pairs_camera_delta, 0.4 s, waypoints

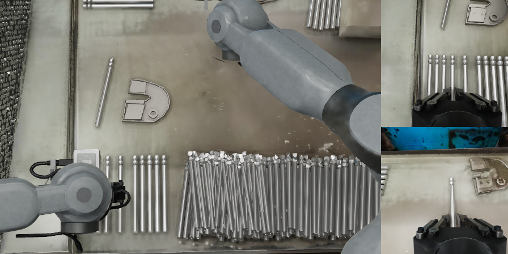R 76 -219 1350, -3 -16 99, 100 -5 2, 18. L -164 124 1236, -1 5 100, 100 -3 1, 10. Camera 1229, 0 -31 -95

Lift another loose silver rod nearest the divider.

R: position x=+0 y=+2 z=-6 rotation rx=-0.1 ry=-0.1 rz=+0.2 grip=-1 | L: position x=+1 y=-2 z=-5 grip=-10
